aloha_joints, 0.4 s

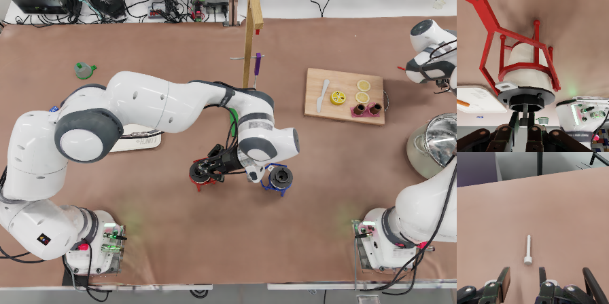R joints -15 42 -6 -96 -56 127 126, 596 -886 60, -15 -69 -71, -98 22 0, 36. L joints -37 45 -47 -92 33 69 -5, 190 119 151, -2 78 -63, -100 -2 0, 12. Camera -92 24 1045, 36 1 -93, 0 -100 -1
[-0.643, 0.787, -0.817, -1.602, 0.568, 1.212, -0.087, 0.14, -0.253, 0.728, -0.103, -1.674, -0.986, 2.220, 2.191, 0.43]

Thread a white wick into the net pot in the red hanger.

[-0.642, 0.773, -0.821, -1.604, 0.559, 1.199, -0.084, 0.00, -0.253, 0.728, -0.103, -1.674, -0.986, 2.220, 2.191, 0.42]
